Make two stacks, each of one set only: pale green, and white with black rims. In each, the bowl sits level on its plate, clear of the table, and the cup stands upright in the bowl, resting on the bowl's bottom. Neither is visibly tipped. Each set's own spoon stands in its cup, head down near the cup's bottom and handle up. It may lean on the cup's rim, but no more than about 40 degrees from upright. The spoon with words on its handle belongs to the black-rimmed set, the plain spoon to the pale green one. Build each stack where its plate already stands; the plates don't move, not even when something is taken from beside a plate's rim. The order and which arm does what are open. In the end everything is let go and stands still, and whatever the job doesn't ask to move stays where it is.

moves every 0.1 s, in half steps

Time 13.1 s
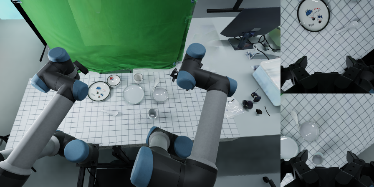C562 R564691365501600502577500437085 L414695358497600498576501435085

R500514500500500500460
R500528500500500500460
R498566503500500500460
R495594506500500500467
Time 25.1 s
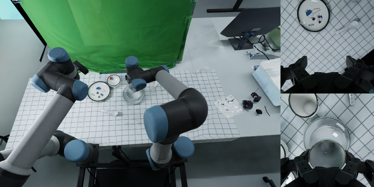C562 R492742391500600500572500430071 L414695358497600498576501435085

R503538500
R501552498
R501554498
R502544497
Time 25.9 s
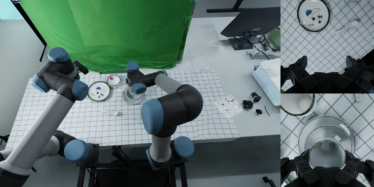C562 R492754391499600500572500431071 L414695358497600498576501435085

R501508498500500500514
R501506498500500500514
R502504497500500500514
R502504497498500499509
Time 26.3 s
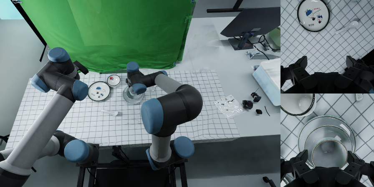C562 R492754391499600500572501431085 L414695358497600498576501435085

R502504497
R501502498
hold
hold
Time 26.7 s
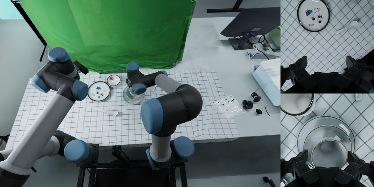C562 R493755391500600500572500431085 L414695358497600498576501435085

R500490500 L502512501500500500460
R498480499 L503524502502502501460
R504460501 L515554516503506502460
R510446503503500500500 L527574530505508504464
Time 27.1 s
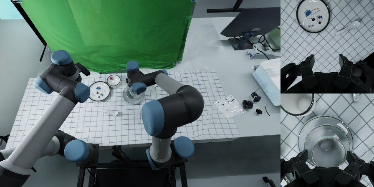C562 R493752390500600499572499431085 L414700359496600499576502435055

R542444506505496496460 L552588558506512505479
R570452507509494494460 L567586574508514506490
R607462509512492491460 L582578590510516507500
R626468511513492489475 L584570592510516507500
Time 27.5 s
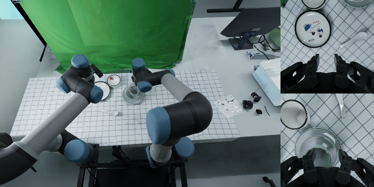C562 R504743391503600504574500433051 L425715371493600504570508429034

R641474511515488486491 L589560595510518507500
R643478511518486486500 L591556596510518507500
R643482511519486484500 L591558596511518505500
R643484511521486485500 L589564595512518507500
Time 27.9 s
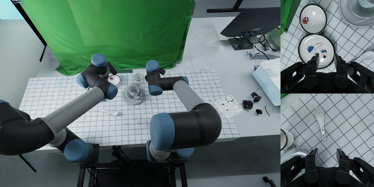C562 R530739393511598515579500439042 L441726388489599511561515422034

R643484511521486485500 L581578589511518505500
R642484510521486485500 L576588583511516505500
R643484511519486487500 L555592560508512503500
R643486508519486487500 L541588542508510503500
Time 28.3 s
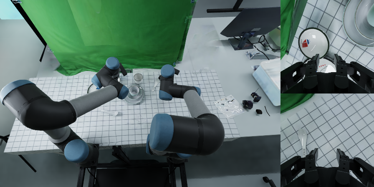C562 R559737396518594530585500447042 L455744404487597519552523418034

R644486509521486488500 L520566520504506501500
R643486508521486488500 L512548511
R643486511520488490500 L503520502
R642486510517488490500 L502510501
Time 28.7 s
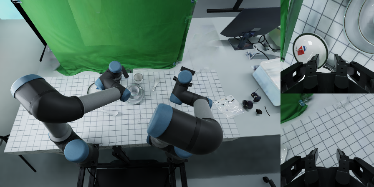C562 R585734398522587543589500455042 L457751406488597520550524417034

R627488509516490492500
R611490507512492494500
R575494506508496496500
R550496502
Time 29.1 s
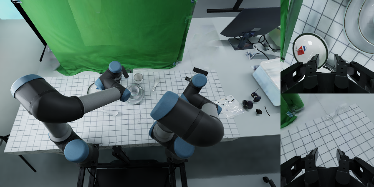C562 R603733399523584550591500459042 L457751406488597521550524417034

R522498501
R510498500
hold
hold
L499512502
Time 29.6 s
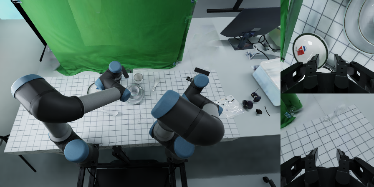C562 R605732399523583550591500459042 L457752406488597521550524417034

L498524503
L495540506
L494546508
L494540508
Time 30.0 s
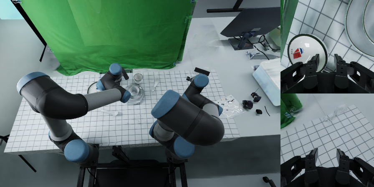C562 R605732399523583550591500459042 L457757407488597521550524417034

L495528506
L496516505502500501466
L498510503502500501466
L497504500500500500467
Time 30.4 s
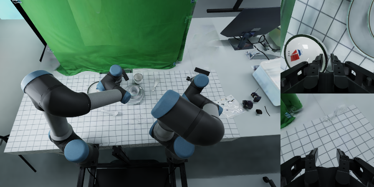C562 R605732399523583551591500459042 L456761408487597521550525417015

L497502500500500500481
L498500499500500500490
L500500500500500500490
L500490500500500500490
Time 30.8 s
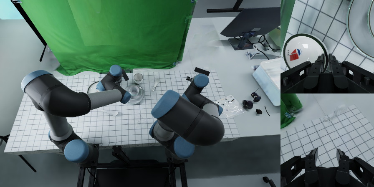C562 R605732399523583551591500459042 L456761408487597521550525417010

L498480499
L485464489
L473452480
L439450458
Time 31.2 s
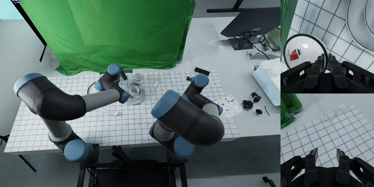C562 R605732399523583551591500459042 L454757406487597521549525417010

L417456441
L394468425
L390474419
L407496431
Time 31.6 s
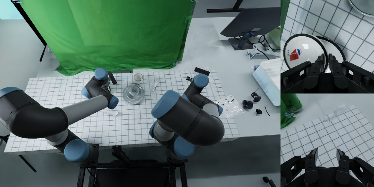C562 R605732399523583551591500459042 L435751391487597521549525417010

L426514446
L459532472
L476536485
L494530498
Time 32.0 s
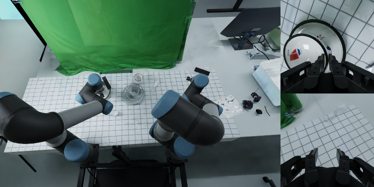C562 R605732399523583551591500459042 L427756386487597521549525417010

L496524499
L499512502
L499508502
L500502500500500500520
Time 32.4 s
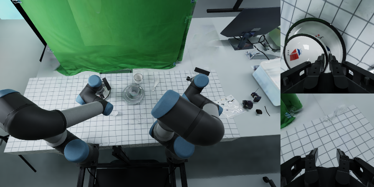C562 R605732399523583551591500459042 L427759386487597521549525417010

L500502500500500500520
L500500500500500500520
L499500502500500500511
hold
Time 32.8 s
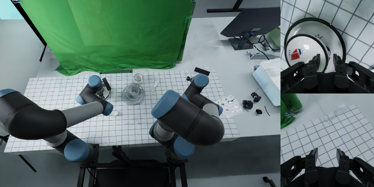C562 R605732399523583551591500459042 L427759386487597521549525417030

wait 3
L503488500
L504476495
L514460498
L520452503
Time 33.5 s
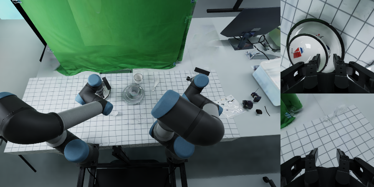C562 R605732399523583551591500459042 L427756385487597521549525417030

L552456523497504498540
L576466538495508496540
L613476558492512494540
L629480565492512494540
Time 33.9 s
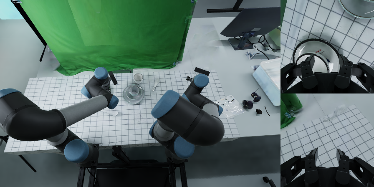C562 R605732399523583551591500459042 L443749393491598518546520413061

L641486571488514493530
L639488570486516495518
L643490573485518494506
L641492571485516494500
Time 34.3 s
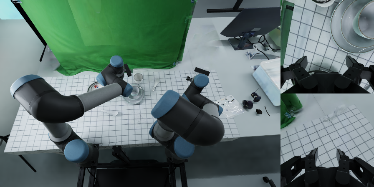C562 R605732399523583551591500459042 L465746404495599512539513409085

L641496571486516495500
L641498571486516495500
L629504565490514497500
L616508558490510497500
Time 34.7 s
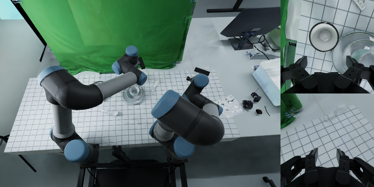C562 R605732399523583551591500459042 L493746419499600503529503404085

L579514538494506498500
L552516523496504499500
L520514507
L510506503
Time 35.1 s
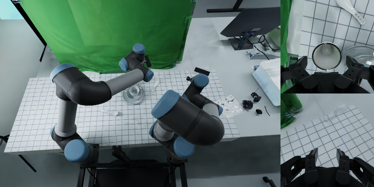C562 R605732399523583551591500459042 L502748423500600500527500404085

hold
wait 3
L496512499
L492524497
L492540497
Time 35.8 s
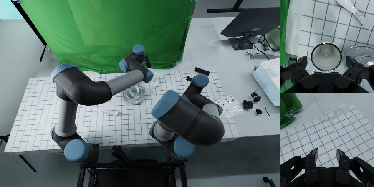C562 R605732399523583551591500459042 L501751423500600500527500404085

L496546499
L496542502
L496532502
L496518499
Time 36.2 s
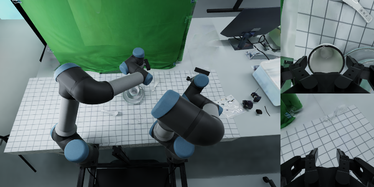C562 R605732399523583551591500459042 L501757423500600500527500404085

L496512499
L496506499500500500460
L497504500500500500460
L497502500500500500460
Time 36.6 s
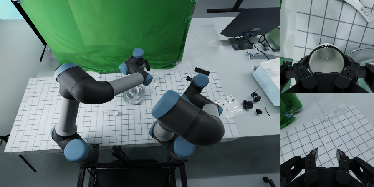C562 R605732399523583551591500459042 L501758423500600500527500404074

L497502500500500500460
L497502500500500500460
L497502500500500500460
hold
L497492500
L498480499
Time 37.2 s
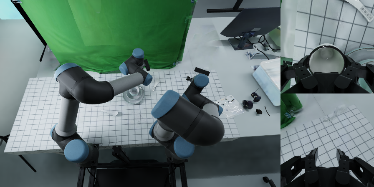C562 R605732399523583551591500459042 L501758423500600500527500404074

L480462493
L464448488
L425440477
L399442468
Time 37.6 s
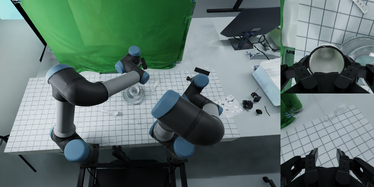C562 R605732399523583551591500459042 L494751420499600500527500404074

L372446458
L363450457
L357456455
L357458455
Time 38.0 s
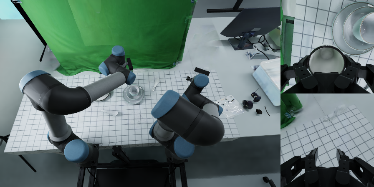C562 R605732399523583551591500459042 L470743412500600500527500404074

L357462452
L357462452
L356468453
L356474453
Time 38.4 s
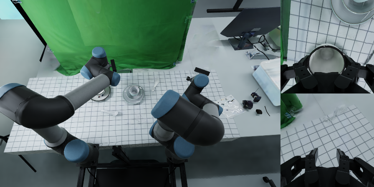C562 R605732399523583551591500459042 L440737403500600500527500404074

L372490458
L387504462
L429516478
L459522488
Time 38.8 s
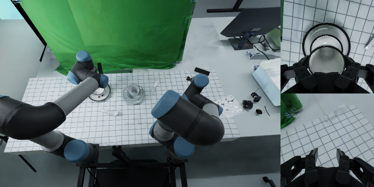C562 R605732399523583551591500459042 L421738397500600500527500404074

L491514498
L496504499
L502496501
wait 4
L502506501
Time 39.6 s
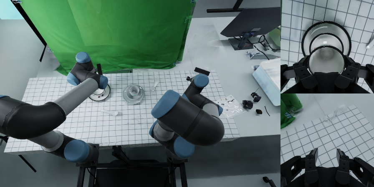C562 R605732399523583551591500459042 L421740396500600500527500404074

L502516501
L502536501501498498490
L502550501
L502552501
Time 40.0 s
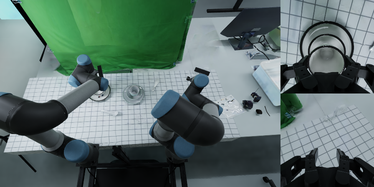C562 R605732399523583551591500459042 L421746397501600501528501404074

L500544500
L500530500
L498524499
L500514500
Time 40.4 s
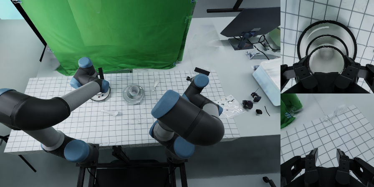C562 R605732399523583551591500459042 L421751397501600501528501404074

L498510499
L500506500500500500514
L498506499500500500511
L501504498500500500511
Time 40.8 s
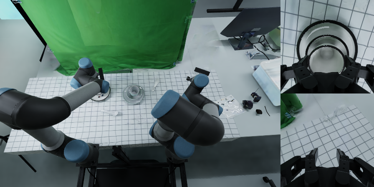C562 R605732399523583551591500459042 L421752397501600501528501404081

L500504497499500502508
hold
hold
hold
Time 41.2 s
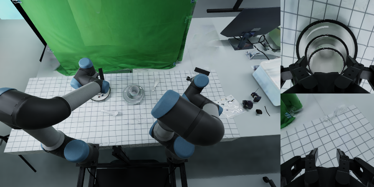C562 R605732399523583551591500459042 L421752397500600501528501404085

hold
L500492500
L500482500
L501458498500502497500
L502440497502506494500
